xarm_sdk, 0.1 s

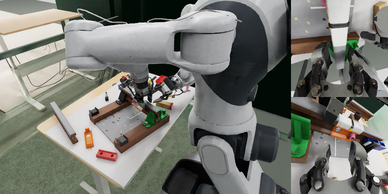R 294 -20 101, 43 86 -29, 84 -26 47, 44. L 278 58 124, -10 -14 -98, -25 -95 16, 37. Camera -114 660 698, 44 -67 -60, -83 -55 0
right.set_servo_cartesian([293.8, -20.3, 100.7, 121.6, -56.2, 126.5])
right.set_gripper_position(312)
left.set_servo_cartesian([278.0, 58.0, 123.8, 170.6, 3.4, -15.1])
left.set_gripper_position(259)

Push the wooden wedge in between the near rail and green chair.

right.set_servo_cartesian([289.8, -26.6, 109.8, 134.2, -56.6, 110.9])
right.set_gripper_position(316)
left.set_servo_cartesian([278.0, 60.2, 136.2, 170.6, 3.6, -15.1])
left.set_gripper_position(262)
